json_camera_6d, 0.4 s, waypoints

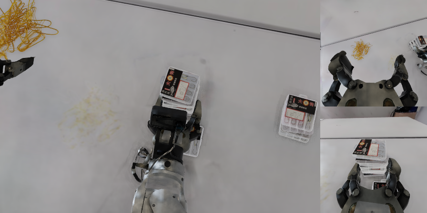R 42 -14 1025, 18 -89 41, 98 18 -4, 77. L -289 -116 864, 37 -57 73, 89 45 -10, 120. Camera 1031, 0 -25 -97
{"right": {"position": [0.042, -0.014, 1.025], "rotation": [0.034, -0.408, -0.912, 0.982, 0.181, -0.045], "gripper": 0.077}, "left": {"position": [-0.289, -0.116, 0.864], "rotation": [0.267, -0.687, -0.676, 0.888, 0.447, -0.104], "gripper": 0.120}}

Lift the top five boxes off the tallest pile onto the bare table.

{"right": {"position": [0.042, -0.019, 1.008], "rotation": [0.035, -0.410, -0.912, 0.982, 0.181, -0.044], "gripper": 0.060}, "left": {"position": [-0.289, -0.116, 0.864], "rotation": [0.267, -0.687, -0.676, 0.888, 0.447, -0.104], "gripper": 0.120}}
